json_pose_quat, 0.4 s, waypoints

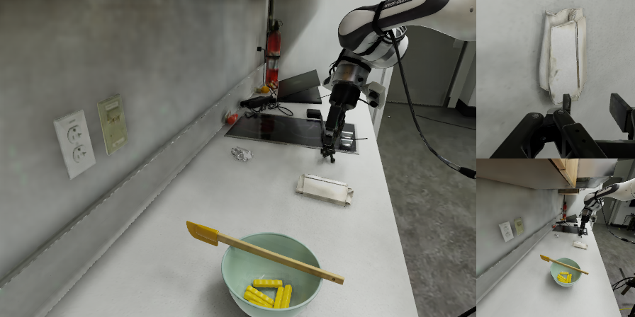R 663 -225 125, -7 56 -82, -14 81 57, 42. Camera 370 541 483, 55 -69 -46, -78 -63 2
{"arm": {"position": [0.663, -0.225, 0.125], "rotation": [0.014, 0.077, -0.952, -0.297], "gripper": 0.042}}

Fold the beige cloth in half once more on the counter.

{"arm": {"position": [0.655, -0.226, 0.137], "rotation": [0.024, 0.082, -0.958, -0.275], "gripper": 0.041}}
